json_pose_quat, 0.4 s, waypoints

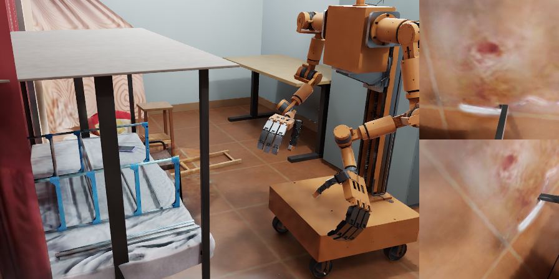R 346 -79 183, 0 0 -100, -100 6 0, 114, tips -129 -30 147, -226 -162 111, -204 -195 107, -175 -220 96. L 430 460 137, 54 -68 -50, -35 35 -87, 121, tips -131 38 143, -217 178 106, -192 209 105, -162 233 93. Base. Camera 1324 1720 964, -28 -90 -34, -95 30 0
{"right": {"position": [0.346, -0.079, 0.183], "rotation": [0.000, 0.685, -0.728, -0.003], "gripper": 0.114, "thumb": [-0.129, -0.030, 0.147], "index": [-0.226, -0.162, 0.111], "middle": [-0.204, -0.195, 0.107], "ring": [-0.175, -0.220, 0.096]}, "left": {"position": [0.430, 0.460, 0.137], "rotation": [0.154, -0.309, 0.808, -0.478], "gripper": 0.121, "thumb": [-0.131, 0.038, 0.143], "index": [-0.217, 0.178, 0.106], "middle": [-0.192, 0.209, 0.105], "ring": [-0.162, 0.233, 0.093]}, "base": [0.000, 0.000, 0.000]}

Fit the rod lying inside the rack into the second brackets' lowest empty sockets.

{"right": {"position": [0.346, -0.078, 0.183], "rotation": [0.001, 0.686, -0.727, -0.002], "index": [-0.225, -0.162, 0.112], "middle": [-0.204, -0.195, 0.108]}, "left": {"position": [0.457, 0.410, 0.157], "rotation": [0.100, -0.069, 0.918, -0.377], "thumb": [-0.132, 0.038, 0.143], "index": [-0.216, 0.178, 0.107], "middle": [-0.191, 0.208, 0.106], "ring": [-0.160, 0.232, 0.094]}}
